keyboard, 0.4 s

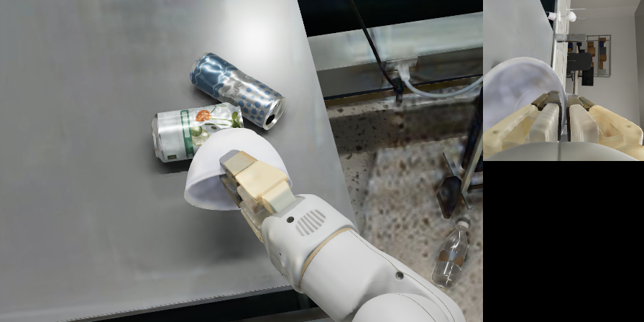R -13 757 413, -66 18 73, -9 -98 16, 6. Camera 938, 0 87 49, 100 0 0

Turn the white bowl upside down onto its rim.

> a31 f31 s10 i22 q6 l4 x6
